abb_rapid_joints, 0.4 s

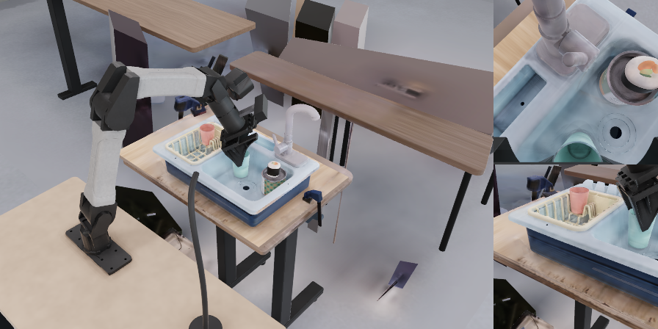R joints -9 108 91 -50 19 36, 405 -98 84, 32 -38 -87, -76 -65 0, 46. Camera -373 -860 881, 58 55 -60, 69 -73 0
MoveAbsJ [-9.4,107.8,90.9,-49.8,18.8,36.1], vmax, fine, tool0;
g_MoveTo 46.5;

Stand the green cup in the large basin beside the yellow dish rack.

g_MoveTo 64.5;
